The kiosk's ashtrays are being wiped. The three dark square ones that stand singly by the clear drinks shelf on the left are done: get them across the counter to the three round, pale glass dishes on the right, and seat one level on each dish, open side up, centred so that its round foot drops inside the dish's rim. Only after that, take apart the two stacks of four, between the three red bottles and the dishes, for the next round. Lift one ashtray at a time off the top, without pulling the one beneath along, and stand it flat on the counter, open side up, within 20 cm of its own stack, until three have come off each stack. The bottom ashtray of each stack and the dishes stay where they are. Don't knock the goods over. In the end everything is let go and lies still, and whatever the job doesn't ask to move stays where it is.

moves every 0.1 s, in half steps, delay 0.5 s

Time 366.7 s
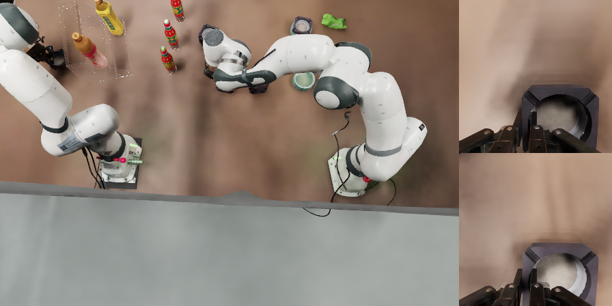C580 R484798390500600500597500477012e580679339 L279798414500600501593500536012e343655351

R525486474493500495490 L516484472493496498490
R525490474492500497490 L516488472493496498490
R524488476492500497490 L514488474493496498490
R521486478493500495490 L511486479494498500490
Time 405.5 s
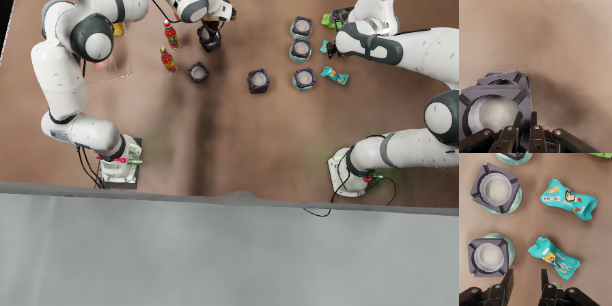C580 R610761402500600500598500519036e633637299 L479778432501600500555499417012e396662361

L586598530501518501490
L562590536501512501490
L538574536504506502490
L525560534
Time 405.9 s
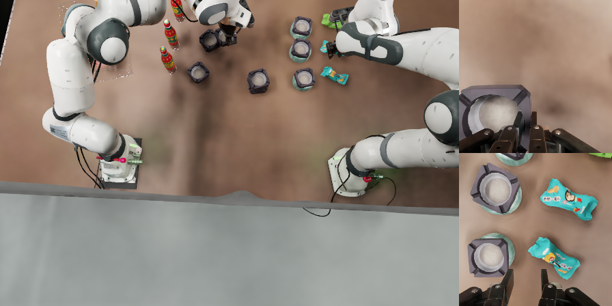C580 R610761402500600500598500519036e633637299 L499779428501600500537499407012e405669363

L515548529506500503490
L513540526506500503490
L511532525506500503490
L510526523506502503490
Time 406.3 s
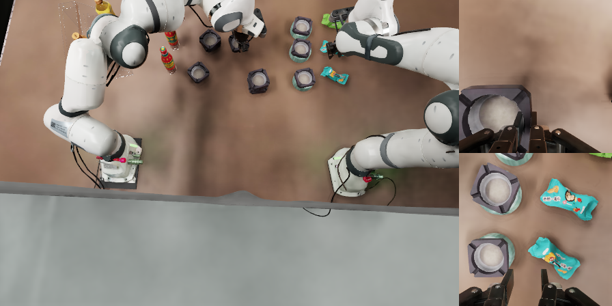C580 R610761402500600500598500519036e633637299 L511791427502600498527497404012e414682367

L509522522507502505490
L507522520507500505490
L506520519507500505490
L505522517506500503490
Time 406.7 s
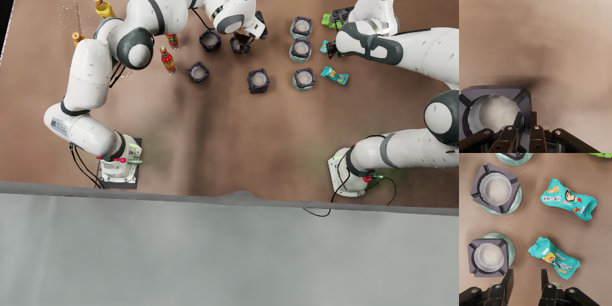C580 R610761402500600500598500519036e633637299 L512796428502600497527496404012e416687369

L505518514506500503524
L505514512504498502524
L497492503503498500523
L489470494501498499514
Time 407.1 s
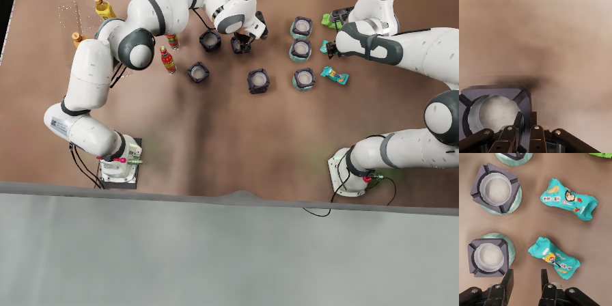C580 R610761402500600500598500519036e633637299 L513796429502600497526497403012e417689369

L476436495500494500505
L466404495500492500500
L422386500499470501500
L382380501497452500500
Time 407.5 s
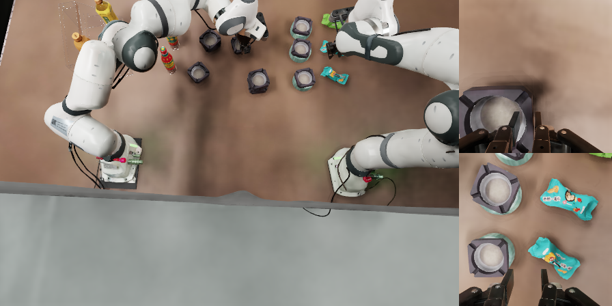C580 R610761402500600500598500519036e633637299 L513799430500600499525499403026e418690369

L343402499494434500500
L316424496494422500500
L322452488494430500500
L340472480497442500500
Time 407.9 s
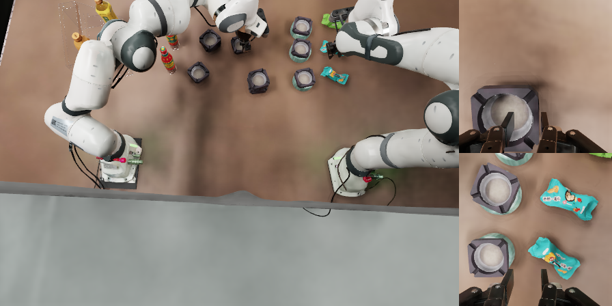C580 R610761402500600500598500519036e633637299 L513793433501600502528501404036e417687368

L390486470499462499500
L434494463500478497500
L468498462500488497500
L482500465502494496500
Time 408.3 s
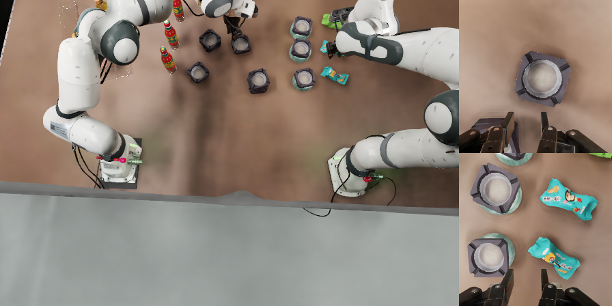C580 R610761402500600500598500519036e633637299 L496778439500600501555501417036e407675366

L485498471502496496500
L486498475500496494500
L482500474
L477506475
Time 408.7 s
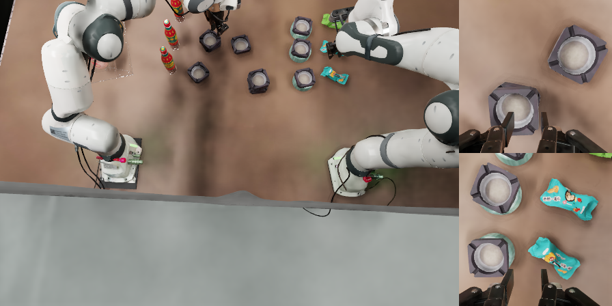C580 R610761402500600500598500519036e633637299 L481776440499600500569501428036e400666363

L480514475
L488520478
L497518484
L503512492
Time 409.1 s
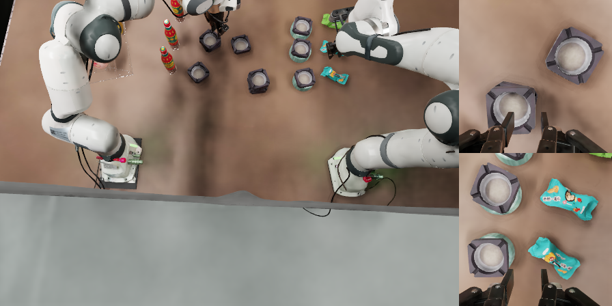C580 R610761402500600500598500519036e633637299 L482774439501600501571500429036e399664362

L506506500
L507500505
L507500505
L507500505
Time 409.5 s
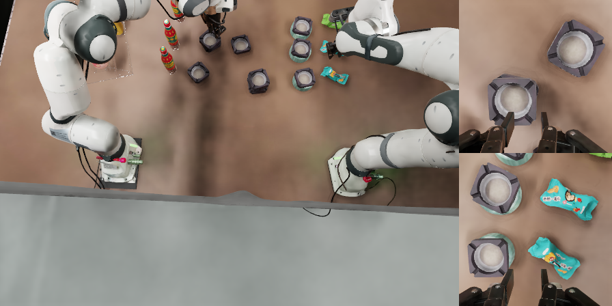C580 R610761402500600500598500519036e633637299 L479775436501600501571500430036e397661360

L507500505
L507500505
L507500505
L506502503
L504502502
L503504500
L501504501
hold
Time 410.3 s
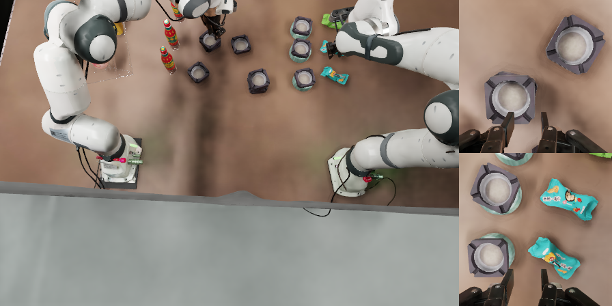C580 R610761402500600500598500519036e633637299 L479775435501600501571500430036e397661360

hold
hold
hold
L497498497
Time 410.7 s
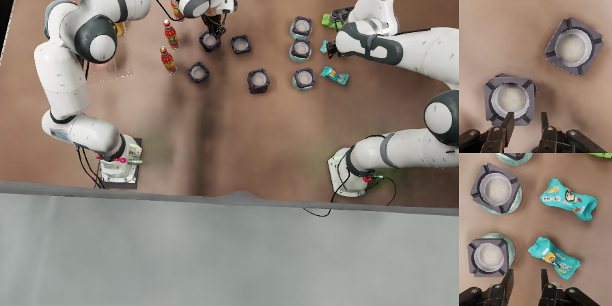C580 R610761402500600500598500519036e633637299 L479775436502600501571499430036e397661360

L497498497
L494524497
L496550498
L496574498500498503500
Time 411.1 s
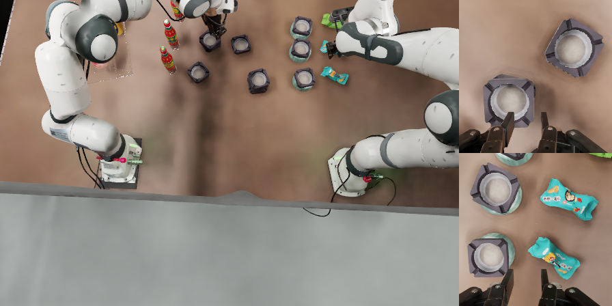C580 R610761402500600500598500519036e633637299 L480776436502600500571499430036e397662361

L496592501
L498588507
L501576510506496500500
L504556510508496500500
L505540512508496500500
L505522512508496500500
L504510513508496500500
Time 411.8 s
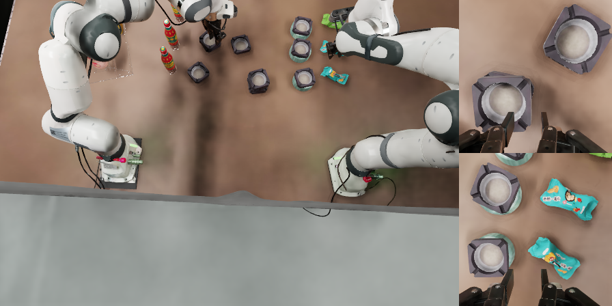C580 R610761402500600500598500519036e633637299 L479785434501600497571498429036e398665364

L505504514510496499500
L503502516510496499500
L502504514508496500500
L500504508507498502500
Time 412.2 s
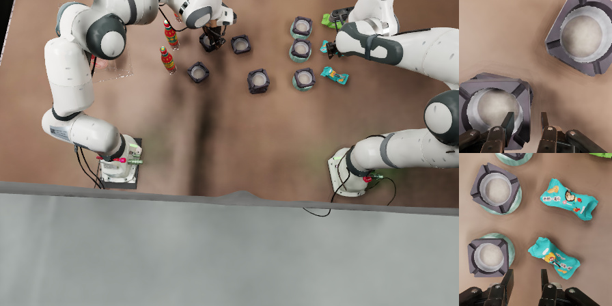C580 R610761402500600500598500519036e633637299 L479793434501600496571497429036e400669367

L500504503504498502465
L500502500503498500465
L499500499500500500468
L496500498500500500478
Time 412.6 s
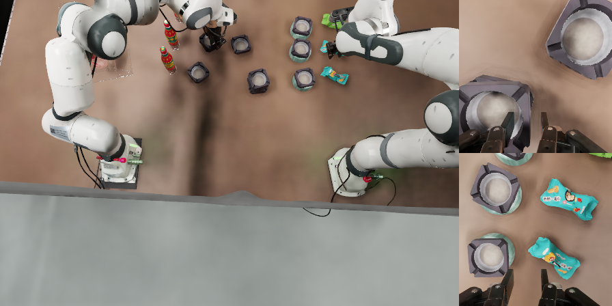C580 R610761402500600500598500519036e633637299 L479794435501600498571498430036e400670367

L493500495500500500487
L492500494500500500489
L486494488500500500489
L482488484500500500489
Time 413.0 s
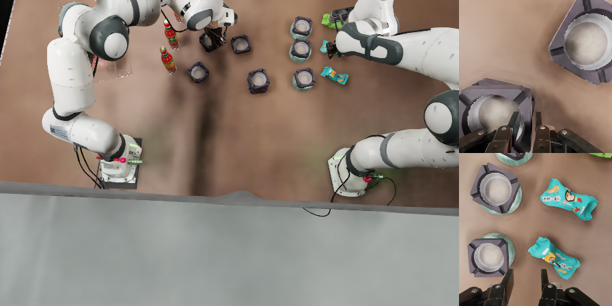C580 R610761402500600500598500519036e633637299 L480794436501600500572500430018e401670366

L481476482
L481464482
L485438486
L489414491
L489426488
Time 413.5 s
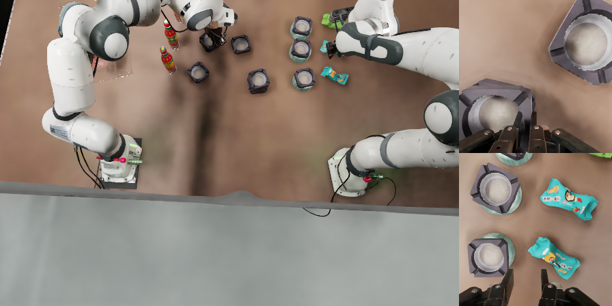C580 R610761402500600500598500519036e633637299 L480794436501600500572500431012e401670366

L488446481
L489468475493500501490
L489486473490502501490
L490492474490500501490
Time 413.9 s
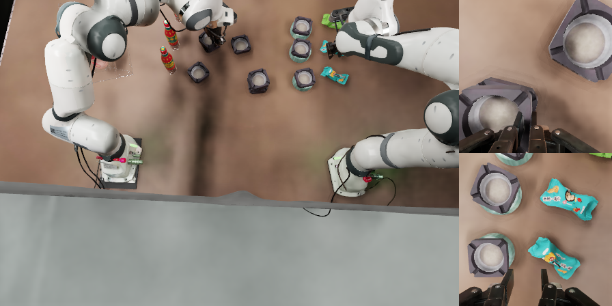C580 R610761402500600500598500519036e633637299 L479792435501600502572501430012e401668365

L491490481492502500490
L493488490
L496490496
L499494499
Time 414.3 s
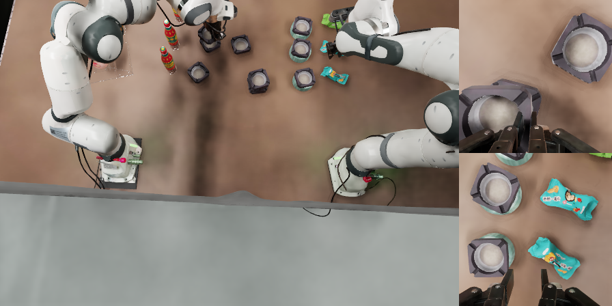C580 R610761402500600500598500519036e633637299 L479784437501600504572502431012e399664362

hold
hold
hold
hold
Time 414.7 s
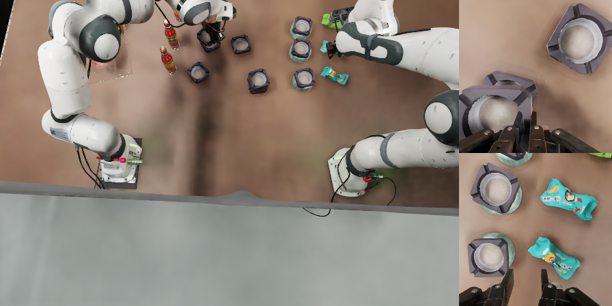C580 R610761402500600500598500519036e633637299 L478784434501600500572500431012e398664362

hold
hold
L516504485
L530508468
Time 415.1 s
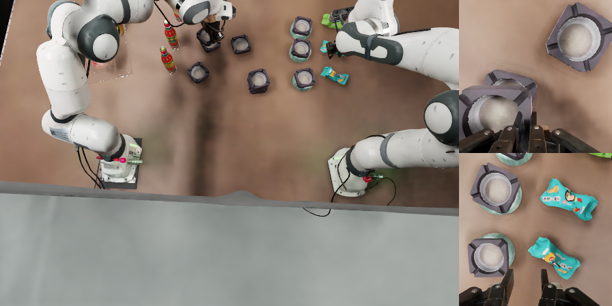C580 R610761402500600500598500519036e633637299 L478783434501600500572499430012e398663361

L557512432
L580512406
L595518390
L599520386504496499490
L583534409507496499490
L564546434507496499490
L541554465507494499490
L527562489507494499490
